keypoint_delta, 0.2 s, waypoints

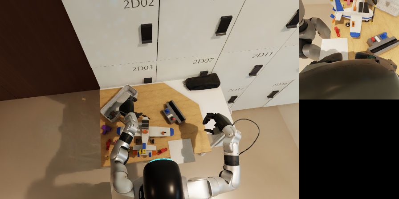R 271 919 336, -76 64 -6, -8 1 100, 23, tips -29 68 130, -28 98 125, -56 43 54. L -66 988 481, 53 75 40, -40 -19 90, 69, tips 11 43 131, 8 121 134, 43 42 58. Camera 1115, 0 88 47, 100 0 0

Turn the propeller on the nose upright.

R500500500500500494500500506t500501500i500499500 L508503500503501500502500489t500501500i500499500
